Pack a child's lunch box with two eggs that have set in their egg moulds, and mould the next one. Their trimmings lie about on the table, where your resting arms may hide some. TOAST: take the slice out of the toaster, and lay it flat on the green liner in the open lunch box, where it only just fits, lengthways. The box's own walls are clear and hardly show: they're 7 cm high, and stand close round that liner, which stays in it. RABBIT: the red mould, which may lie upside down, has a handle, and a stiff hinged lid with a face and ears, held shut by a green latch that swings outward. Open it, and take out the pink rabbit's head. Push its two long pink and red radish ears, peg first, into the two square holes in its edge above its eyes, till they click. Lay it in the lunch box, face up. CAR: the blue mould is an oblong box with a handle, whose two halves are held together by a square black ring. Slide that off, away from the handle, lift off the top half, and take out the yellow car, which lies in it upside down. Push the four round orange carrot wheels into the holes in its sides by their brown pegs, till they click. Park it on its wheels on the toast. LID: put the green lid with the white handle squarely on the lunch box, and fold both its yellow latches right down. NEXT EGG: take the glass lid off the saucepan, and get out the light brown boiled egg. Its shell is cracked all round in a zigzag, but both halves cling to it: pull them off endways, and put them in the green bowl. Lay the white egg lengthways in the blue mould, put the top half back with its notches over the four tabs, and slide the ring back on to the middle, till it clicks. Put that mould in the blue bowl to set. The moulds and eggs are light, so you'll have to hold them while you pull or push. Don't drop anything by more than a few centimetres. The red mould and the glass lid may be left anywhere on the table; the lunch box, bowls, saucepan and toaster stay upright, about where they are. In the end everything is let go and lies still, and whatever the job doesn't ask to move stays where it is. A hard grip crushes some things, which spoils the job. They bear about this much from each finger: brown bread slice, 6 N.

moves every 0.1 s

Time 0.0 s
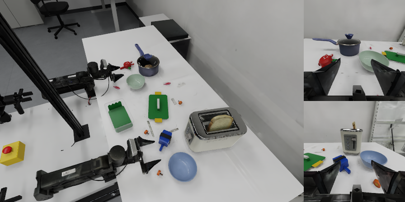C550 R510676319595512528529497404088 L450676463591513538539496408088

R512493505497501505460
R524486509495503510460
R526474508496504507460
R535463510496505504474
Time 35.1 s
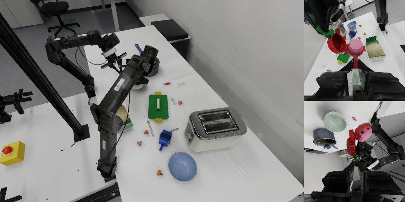C550 R473625418450545574413473458008 L460647422551558436414533461012

R501500501498501504500
hold
hold
R500500501499501502516
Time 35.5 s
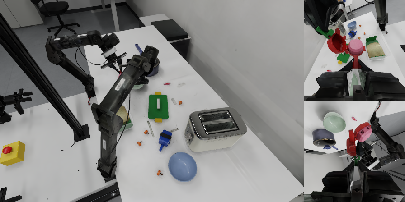C550 R473625418450545574413472459010 L460647422551558436414533461012

R500500501499501502516
R508495490499500501511
R515490479
R512493481
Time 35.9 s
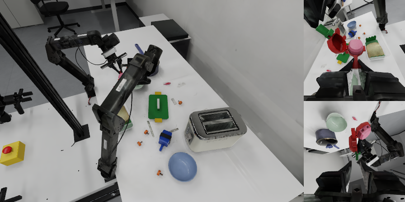C550 R477622415451544575413472460023 L459647422551558436414532461012

R502500491
R497503498 L509513497
R498502499 L516526495
R498502499 L521532494
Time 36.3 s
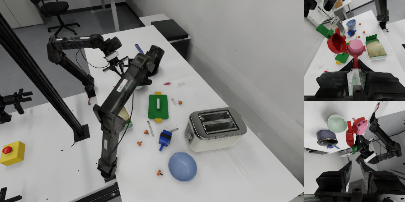C550 R477622414451545574413471460023 L462654420550559436413532462012

R498502499 L528526494
R498501499 L533520494499497498490
L536517494499496498490
L525510497499497499490
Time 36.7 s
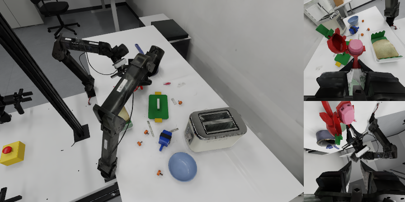C550 R477622413450545574414470459023 L473662417551558437414532460012

L526508496499496499490
L531510494498494500490
L539513493497492500490
L527508497498493500490
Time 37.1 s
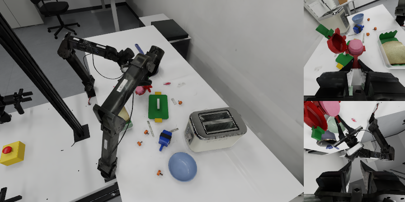C550 R477622413450545574414470459023 L483667415554558439416530454012

L527505497498493500490
L533506495497493500490
L541510494497492500490
L529504497498494499490
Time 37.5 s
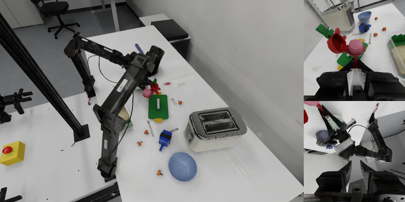C550 R477622413450545574414470459023 L494671413557557441419526447012

L529502496498494499490
L534503494498494499490
L541506493498492499490
L528503496498494499490
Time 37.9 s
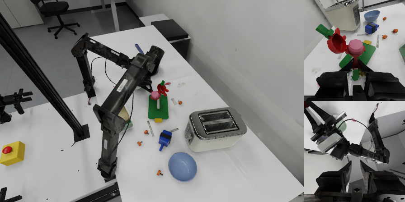C550 R477622413450545574414470459023 L504674410560557444423524441012

L529502496498494499490
L535503494498494499490
L541506492498492500490
L528503496498494499490
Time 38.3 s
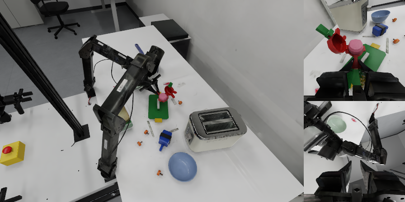C550 R477622413450545574414470459023 L515677408563556446426521436012

L529502496498494499490
L535502494498493499490
L541505491497492500490
L528504495498494500490
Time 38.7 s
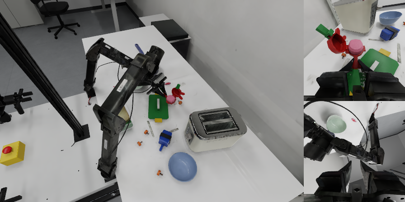C550 R477622413450545574414470459023 L526679405566555449430518431012

L528503495498493499490
L534503493498492499490
L541505490497491500490
L527504494498494500490
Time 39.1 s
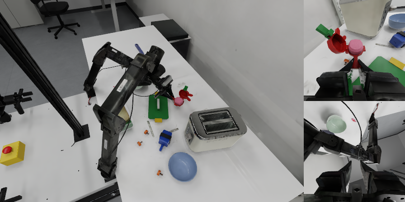C550 R477622413450545574414470459023 L538680401569554452435516425012

L526505494498493501490
L533505491497491501490
L539508487497489501490
L524508492498492501490
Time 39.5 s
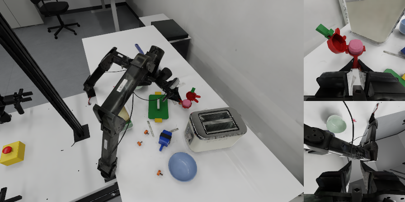C550 R477622413450545574414470459023 L548682397572554456442512420012

L522507489497491502490
L529506486496488502490
L531508483495486502490
L514513476494485504490
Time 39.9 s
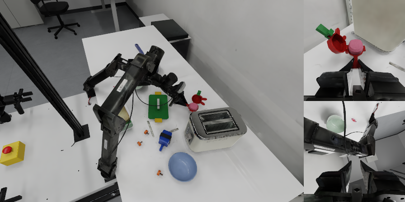C550 R477622413450545574414470459023 L557684390575554463452506413012

L501513476494484504490
L498508481495485502490
L501510490497490500490
L504514500498493499490
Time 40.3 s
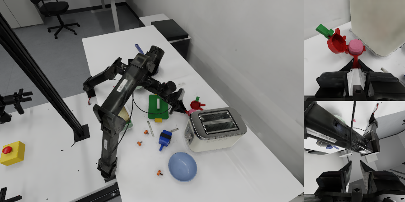C550 R477622413450545574414470459023 L555688382576556468462499408012

L506515506500495498490
L505515505500496498490
L505511503500497498490
L506507503500497497490
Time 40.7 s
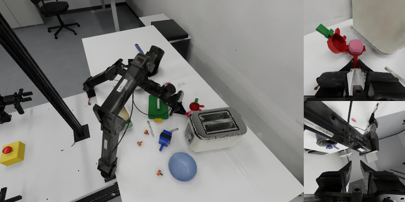C550 R477622413450545574414470459023 L555693382577556469464499407012

L505508503500497498490
L505509503501497498490
L505510502501498498490
L505507502501498498490
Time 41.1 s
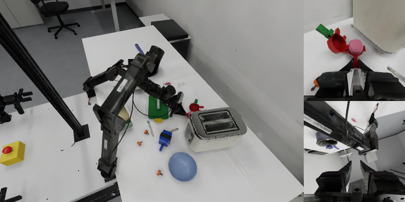C550 R477622413450545574414470459023 L555695382577556470464499407012

L504504502
L504502502500498498490
L504501502500498498490
L504501502500498497490
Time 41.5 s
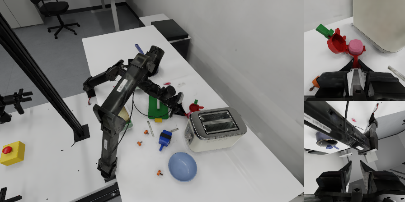C550 R477622413450545574414470459023 L555696383577556470464499407012

L504501502501498497490
L503501502
L502500501
hold
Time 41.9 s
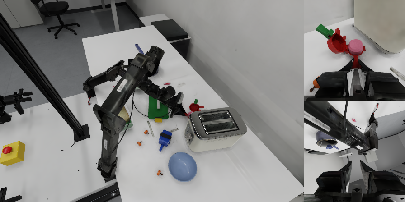C550 R477622413450545574414470459023 L556696383578555471466500406012

hold
hold
hold
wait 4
R504502496499501493530 L500500500500500500518
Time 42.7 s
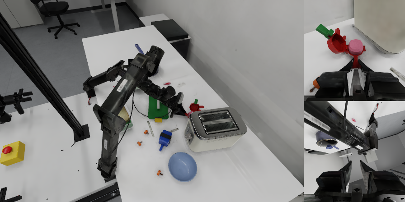C550 R477622413450545574413471459028 L556696383579555471466500406013

R508503492498503485530 L501501500500500500518
R513506489497504480519 L490491504500500501515
R515507487497503478500 L477485508
R513507491497502484500 L480484507
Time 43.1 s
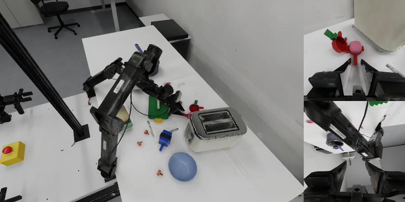C550 R480624409463557573408488462052 L552692384579555471466500406029

R514507491497501486500 L492480517
R516508490496501485500 L497485528
R517509490496502485500 L498488532
R517510490495501485500 L493487533
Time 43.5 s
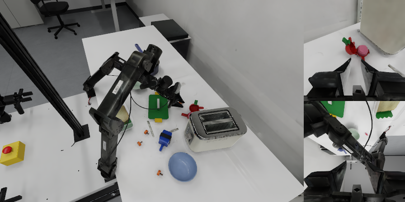C550 R485626406473565571407502463052 L552684394580553473468500405029

R518510489495500485500 L486489530501502503500
R520511488495500484500 L483489532501502503500
R515508492496501489500 L489493522
R515508492496500489500 L483496519502501506500
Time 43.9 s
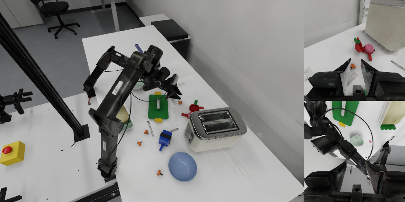C550 R490629402483572568408513463052 L549680405580555474468501405029

R518511490495500488500 L474497520503502511500
R523513487494500485500 L468494525504502513500
R524513486493499485500 L465494527505501513500
R524513487493499485500 L461500523505501515500
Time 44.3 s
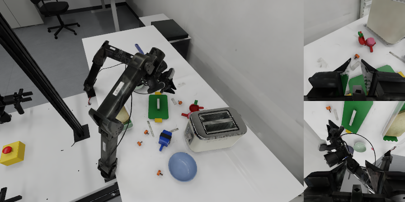C550 R496633398493578563411524460052 L539676414572565476467502406029

R524514487492499485500 L459502519505502516500
R517510492494499489500 L471502513503502511500
R518509492495498489500 L470503512502501510500
R521513490493498488500 L464503513503501512500
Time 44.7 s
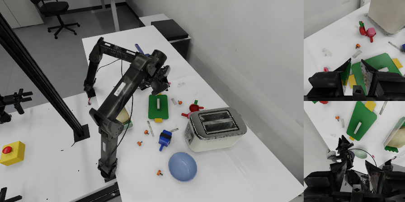C550 R501637395501582557416531456052 L528675419563575479466502406029

R527515488492499486500 L458500516504501514500
R520509492495499489500 L470500511502501510500
R520509492494498489500 L468503511503501510500
R522511490493498488500 L462504512503501511500
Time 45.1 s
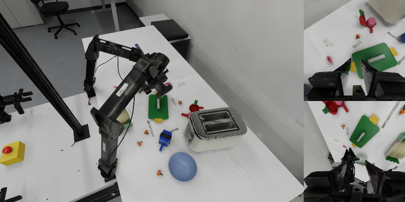C550 R508641392509586550421537452052 L518675423554582482465502406029

R527515488491498487500 L456501515504501512500
R521510492493499490500 L469501511503501509500
R521510493493498490500 L468504509503501510500
R523514492492497489500 L461505510503500511500
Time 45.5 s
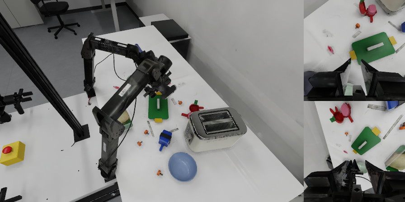C550 R513645389516588545425540447052 L509674427547587484464502407029

R528517489490497487500 L454503513504500512500
R522511492492498490500 L467502510502500509500
R521510493492498490500 L467504509502501510500
R524513493491498489500 L461505509503501511500
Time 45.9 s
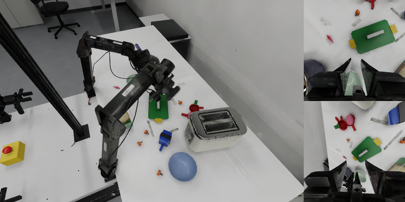C550 R520651386525590536432543440052 L495675431537592488464502407029

R528517491489498488500 L453504511504501513500
R522512493492498491500 L466503507503500509500
R521511493491498491500 L466505508503500510500
R524512493490497490500 L461506508503500511500
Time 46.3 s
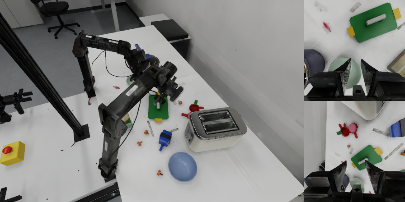C550 R527655384532590528439542433052 L484676434527596492464503407029

R527517491488497489500 L453506510503500513500
R521512493491498492500 L465504507502500510500
R521511494491498492500 L465505507502501510500
R523513495489497491500 L460507507503501511500
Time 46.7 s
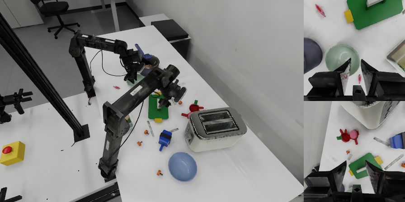C550 R533661382538590520445539427052 L473678437517598496463502407029

R527516494487497489500 L453508509504500514500
R520511494491498492500 L465506506503500511500
R520510495491498492500 L465508506503500511500
R523512495489498491500 L460510507503501512500
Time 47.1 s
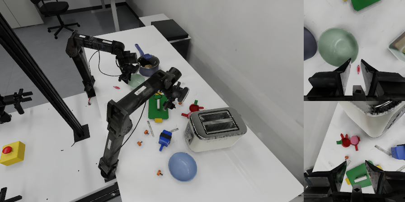C550 R539666381544589512450535421052 L462681439506600500463502407029

R526517495486497491500 L453511509504501515500
R519511496490498493500 L466507506503500512500
R520510497489498493500 L467510506503500513500
R524512498487497491500 L463515507504500515500
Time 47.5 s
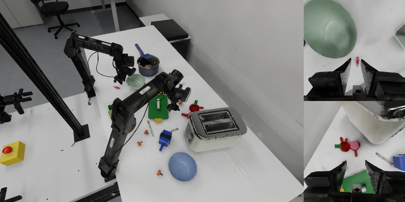C550 R545671381550587503456528415052 L451685442493600505462502408029

R524516498486497491500 L460516507505500516500
R523516499485497492500 L473508504503500510500
R523513500485497491500 L485501501501500505500
R521513500486497492500 L490498500500500503500
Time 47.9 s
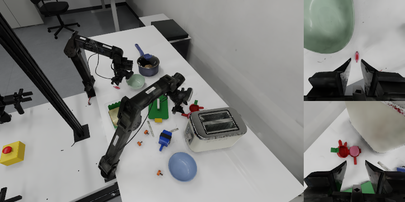C550 R552679381556583491461516409052 L445688444484598509461502408029

R514507500490498494500 L490498499500500503500
R513504500492499495500 L490498499499499503500
R512503501492499495500 L490498499499499503500
R511506500491499496500 L492499500500499503500
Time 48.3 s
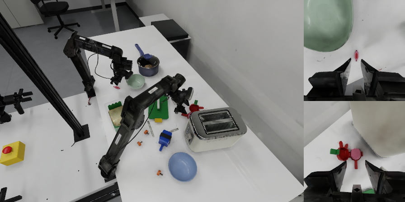C550 R556682382559579486464510407052 L444688444483598509461502408029

R509506499492499496500 L495500499
R509504499493500496500 L497500499
R509503500493500496500
R509504500493500496500
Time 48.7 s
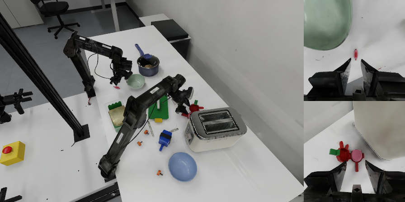C550 R558684383561577482465506406052 L443688443481598509461501408029

R507504498493499497500
R506501497495500497500
R505499497497500497500
R504498498497501497500
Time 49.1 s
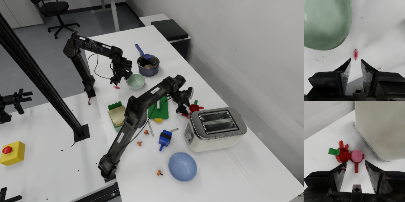C550 R558685383562576480467502406052 L442688443481598509461501408029

R504498498498501498500
R504498497498501498500
R503499497498501498500
R502500498
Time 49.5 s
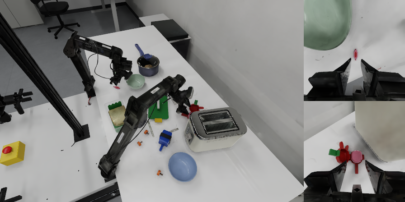C550 R559684383563575479466502406052 L442688443481598509462501408029

R502500499
hold
hold
hold
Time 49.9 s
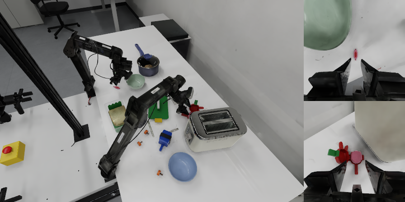C550 R559685383563575478466501406052 L442688443481598509461501408029

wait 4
R506507498 L499509501
R510513496499499500500 L497516501
R511515494 L499516501499500500500
R509514495 L501513501
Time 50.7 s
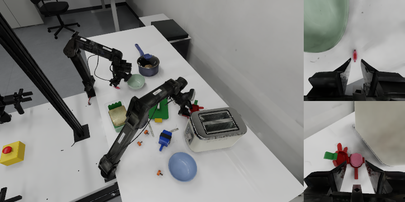C550 R562688381564574478467501406052 L441693443480598508462500407029

R507511497 L502511501
R506510498 L501510501
R504509499 L502508501
R504509499 L501508501
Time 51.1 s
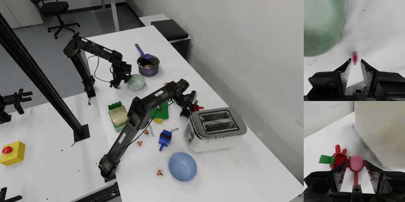C550 R565690380564573478467500406052 L440696444480598508462500407029

R503509500 L501508501
R504510499 L501509501
R503510499 L501508502
R501508500 L502505501
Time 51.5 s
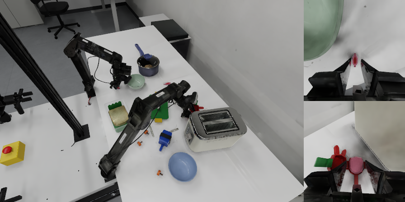C550 R567692380564573477466500406052 L440698444480598508462500407029

R499505501 L502502501
R498504501 L502501501
R498504501 L502501501
R498504501 L502501501
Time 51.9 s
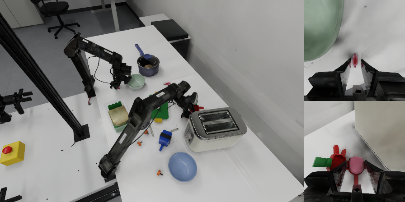C550 R567693380564574478467500406052 L440698444480598508462500407029

R499503501 L502501501
R500502500
hold
hold
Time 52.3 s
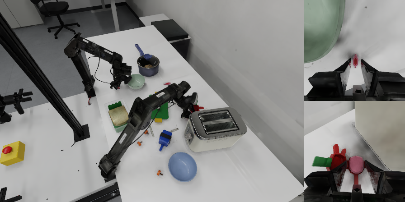C550 R566693380563574478467500406052 L440699444481598508462500408029

hold
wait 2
R500500500500500500460 L500500500500500500470
R500500500500500500460 L500500500500500500470
R500500500500500500460 L500500500500500500484
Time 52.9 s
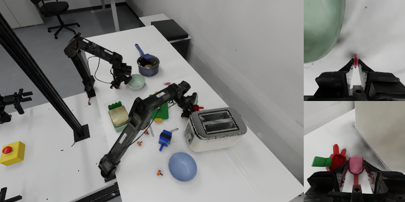C550 R566693380563574478467500406044 L440699444481598508462500408014

R500500500500500500460 L500500500500500500486
R500485500500500500460 L500500500500500500486
R499470500 L500500500500500500486
R499470499
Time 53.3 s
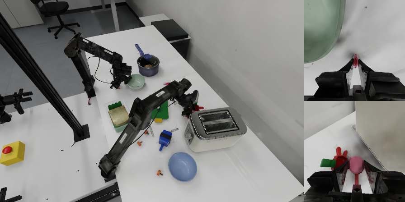C550 R567687380563575479467501406044 L440699444481598508462500408014

R488476504498495497490
R477482509495489495490
R470480517496487492490 L500489500
R470479521498488490490 L500477500
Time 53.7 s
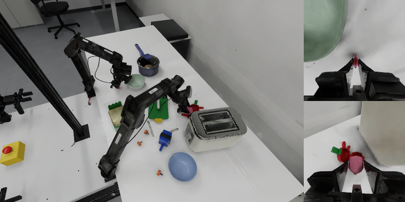C550 R557683384568572484480498402044 L441696444481598508462500408014

R470483518498489491490 L498470500
R482488510499494493490 L495480500
R482487511500495493490 L498485511500499501490
R477487511499494493490 L503484522500497500490
